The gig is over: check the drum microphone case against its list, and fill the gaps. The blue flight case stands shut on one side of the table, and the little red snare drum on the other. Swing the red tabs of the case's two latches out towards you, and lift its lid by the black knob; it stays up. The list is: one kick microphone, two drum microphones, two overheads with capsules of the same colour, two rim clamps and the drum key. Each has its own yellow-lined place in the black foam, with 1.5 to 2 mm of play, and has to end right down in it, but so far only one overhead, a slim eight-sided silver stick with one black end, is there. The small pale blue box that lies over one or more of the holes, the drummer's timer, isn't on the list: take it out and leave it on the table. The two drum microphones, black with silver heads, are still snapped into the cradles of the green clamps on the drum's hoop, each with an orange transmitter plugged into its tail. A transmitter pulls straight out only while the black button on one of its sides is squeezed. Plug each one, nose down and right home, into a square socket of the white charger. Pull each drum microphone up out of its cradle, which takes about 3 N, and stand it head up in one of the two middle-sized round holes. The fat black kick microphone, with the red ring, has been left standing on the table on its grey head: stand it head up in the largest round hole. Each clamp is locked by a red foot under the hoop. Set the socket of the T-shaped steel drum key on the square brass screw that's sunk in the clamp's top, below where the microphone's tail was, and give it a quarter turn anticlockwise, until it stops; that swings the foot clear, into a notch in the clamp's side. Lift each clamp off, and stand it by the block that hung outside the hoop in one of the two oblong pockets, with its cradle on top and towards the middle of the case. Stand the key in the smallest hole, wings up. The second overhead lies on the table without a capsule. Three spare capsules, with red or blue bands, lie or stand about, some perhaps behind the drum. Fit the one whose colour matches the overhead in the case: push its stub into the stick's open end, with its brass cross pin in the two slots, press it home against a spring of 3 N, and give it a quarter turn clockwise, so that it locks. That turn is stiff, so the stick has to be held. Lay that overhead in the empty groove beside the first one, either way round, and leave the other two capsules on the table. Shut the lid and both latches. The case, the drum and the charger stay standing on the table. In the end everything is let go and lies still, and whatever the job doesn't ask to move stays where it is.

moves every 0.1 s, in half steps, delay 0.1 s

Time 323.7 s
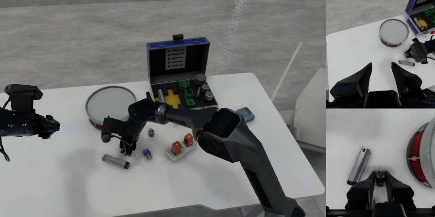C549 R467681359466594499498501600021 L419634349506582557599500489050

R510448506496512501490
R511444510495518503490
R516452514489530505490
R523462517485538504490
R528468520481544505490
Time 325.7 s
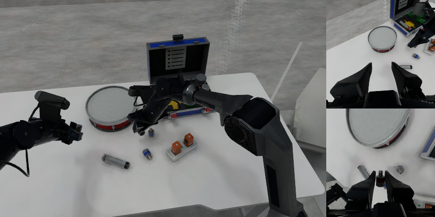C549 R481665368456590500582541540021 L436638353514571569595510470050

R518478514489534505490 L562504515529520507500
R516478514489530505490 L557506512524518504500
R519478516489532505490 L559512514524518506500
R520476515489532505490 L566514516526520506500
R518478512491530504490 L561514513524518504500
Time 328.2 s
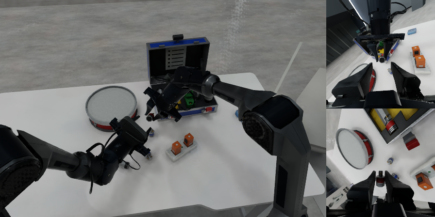C549 R492656376452587509575546453021 L486648364544524586574545449047

R510486506 L504490499
R509486504 L502490500
R509486504 L502492500
R507488502 L502494500
R507488502 L501496498
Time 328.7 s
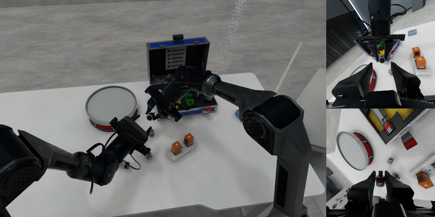C549 R492656376452587509573545449021 L487647364544523587574546450047

R507490502
R504494501
R502496501
hold
hold
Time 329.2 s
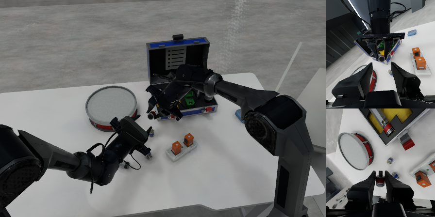C549 R493654376452587510573545449021 L487647364545522587574546450047

hold
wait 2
L505502505498498500494
L511504512498496500494
L516504523496496501494
L516510531494494501500
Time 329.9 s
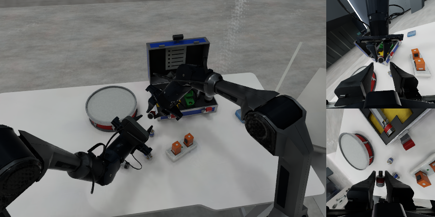C549 R493654376452587510573546450021 L488646364545521587574546450041

L512518530493494504500
L506522523493496504500
L505520519495496503500
L505520519494496501500
L505518521494498501500
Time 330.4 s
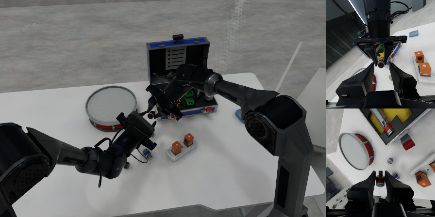C549 R493654376452587510573546450021 L491646368544522587574546451038

L504518522494498501500
L503518520494498501500
L503516518
L501516512
L500514508
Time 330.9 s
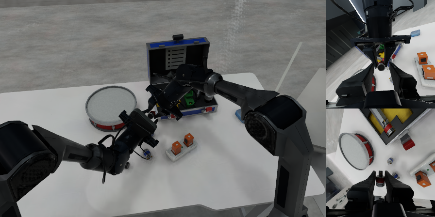C549 R493654376452587510573546450021 L492647371543522587574546451038

L500514506
L500514506
L500514506
L497510505
L497506503498498500462
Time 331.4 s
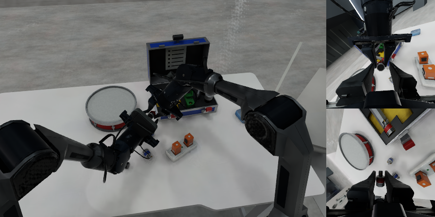C549 R493654376452587510573546450021 L493649371543524587574546451038

L499502502500498500461
L500502502500500500478
L500502500500500500480
L500500500500500500480
L500500500500500500480
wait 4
R500500500500500500520
R500502500500500500520
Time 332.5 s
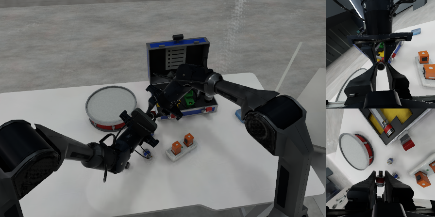C549 R493654377452587510573546450023 L492649372543524587574546451021

R500500500500500500516
hold
hold
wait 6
R504494499 L483494496494496500490
R510486498 L465492491487494499490
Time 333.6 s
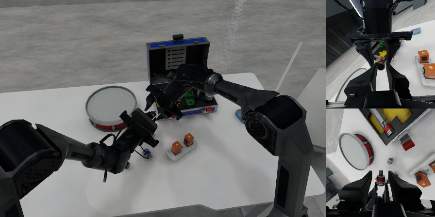C549 R493654377452587510573546450040 L492649372543525587574546450021

R515474496 L438488483477492500490
R521466495 L420488477471490501490
R524464496 L419490475471488501490
R519468495502498500500 L423492472473488501490
R517474494501496498500 L420492471473488499490
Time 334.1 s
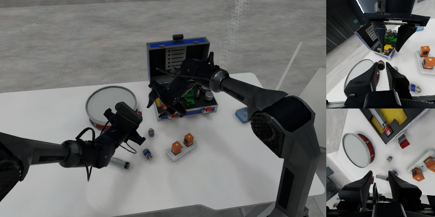C549 R495648375452587510573546450040 L480646369537537585577538449021

R515478492503492497500 L418492469473486499490
R503490489507484496500 L416492470472484497490
R494500485511478495500 L417492468472484497490
R487508481513474493500 L420492469472484497490
R482514478513470493500 L419492467474482496490
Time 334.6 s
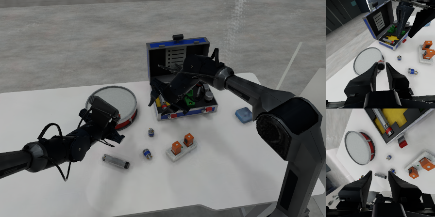C549 R496645374452587509577547457040 L462642364529551581584527453021

R477520475515468492500 L417492468474480494490
R478524479515468492500 L424490470476482496490
R476526479516466492500 L424490470476480494490
R476528479516466492500 L425484472478478493490
R479530481515470492500 L434482478480480493490
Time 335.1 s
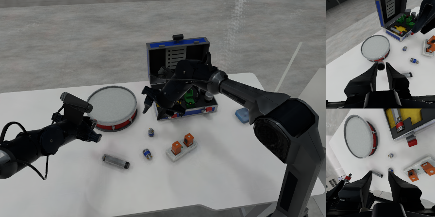C549 R492646369454588508586547480040 L445640358520564574591517461021

R476534479515468492500 L432482476480480493490
R474536478516464492500 L428482475478478493490
R477532481515470492500 L441484478482482494490
R476534479514468490500 L440482476480480493490
R474536478516464490500 L433482474478478493490
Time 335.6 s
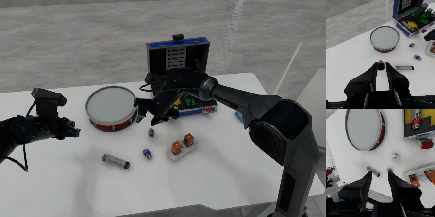C549 R487651364456590507590543505040 L429637353511575565597506476021

R479532483515470492500 L447484480482482494490
R477532481516466492500 L460488481486486495490
R474534478518462491500 L465490484486488495490
R468538473520456489500 L476492488491492496490
R465540470522454488500 L488494495496496499490
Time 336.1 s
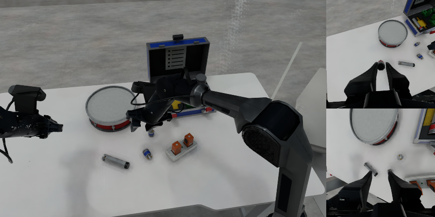C549 R481655359459591506587537532040 L420634350507581558599500488021

R465540470522454488500
R464538472522454490500
R464538472522454490500
R464536474522452490500
R462534473522452490500
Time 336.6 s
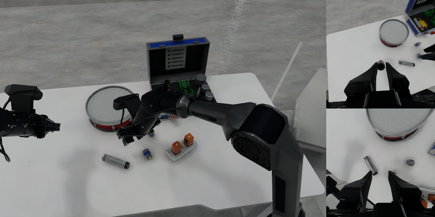C549 R475661353463593506576526560040 L419634350506581558599500489021

R462532475525452492500
R462530475523454492505
R465528478521458493505
R471524485517468494500
R476520488515474496500
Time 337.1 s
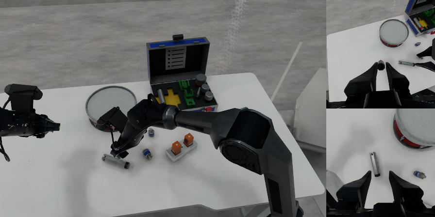C549 R469666347467594507555513583045 L419634350506581558599500489021

R479518491514478497500
R481516490512480497500
R482516492510480498500
R484514494508482498500
R484514494508482498500
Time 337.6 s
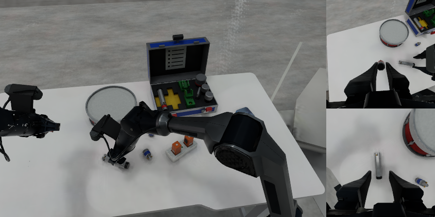C549 R466669345469594509543505590045 L419634350506581558599500489021

R483514492510484498500
R486512493508488500500
R489510497504492501500
R494508500502494501500
R496508501
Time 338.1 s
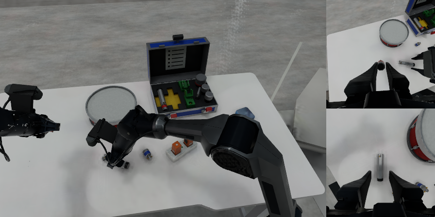C549 R464670344469594510536502593045 L419634350506581558599500489021

R496508501
R496508501
R496508501
R498506500
hold
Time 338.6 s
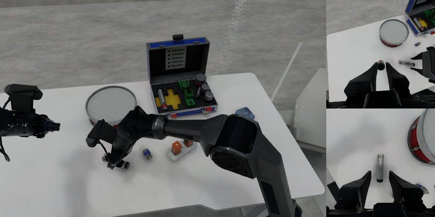C549 R464671344468594511534501594045 L419634350506581558599500489021

hold
hold
R499510502500502500496
R495518505
R492530508500502500495
R489534507
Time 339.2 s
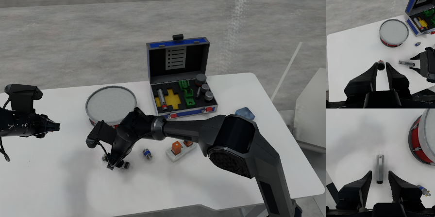C549 R463673344468594511534501594041 L419634350506581558599500489021

R487530507
R487516507
R489510505
R488508503
R488512503
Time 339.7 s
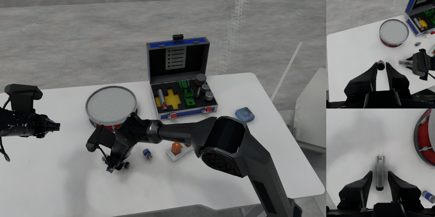C549 R462679345469594510534501594039 L419634350506581558599500489021

R488512503
R490508502
R492506502
R492504502
R494502501
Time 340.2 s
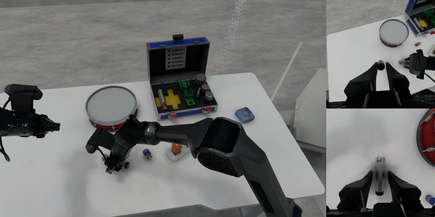C549 R461682345469594510535501594039 L419634350506581558599500489021

R494500501
R496496501500500502461
R496496501500500502461
R496496501500500500477
R496496501500500500478
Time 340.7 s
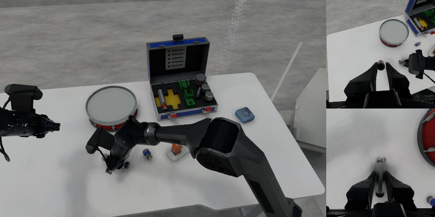C549 R461682345469594511535501594022 L419634350506581558599500489021

R496496501500500500478
R500496498500500500478
hold
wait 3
R500490500 L501498504499496494490
R500484500 L502496510497492488490
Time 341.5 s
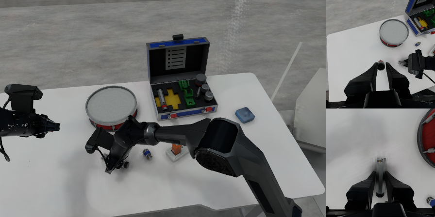C549 R460682346469594511534501594022 L419634350506581558599500489021

R500468500 L503490518494484477490
R499452502 L505486526493476467490
R493438512507498513490 L506484530492472461490
R489432521513498519490 L507484529491470459490
R482434534522496528490 L507482529491470459490
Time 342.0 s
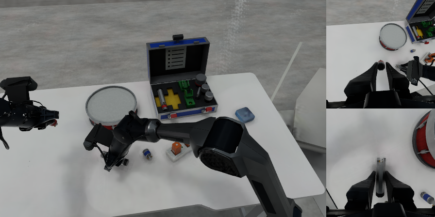C549 R460674346466593512534500594022 L420632355514582555598481503021

R477440541527492534490 L507482529491470459490
R475446548532490537490 L508482531491470459490
R474450552535490539490 L508482531491470459490
R474452552537492538490 L508482531491470459490
R472450553539494538490 L508482531491470459490
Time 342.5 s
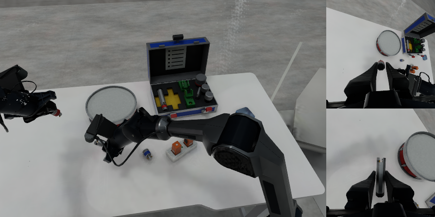C549 R455666352447581524529490595022 L420629361523581554589460521021

R475450554540496537490 L508480531491470457490
R475450554542496535490 L508480531491470457490
R475450554546496534490 L508480531491470459490
R477450554547496531490 L507480529490470459490
R477454554549500531490 L506480525493476465490
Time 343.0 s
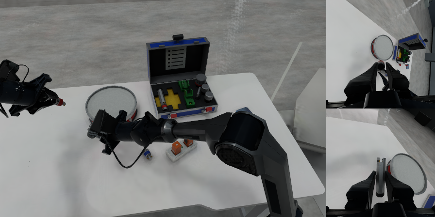C549 R450658361429559539528472592022 L421626367533577554569441541021

R480460553545504530490 L505484519494480470490
R482464552546504527490 L505488511497488482490
R484464552546506527490 L503492505499494490490
R484464552546506527490 L502494501500498494490
R484462552547508529490 L502496500
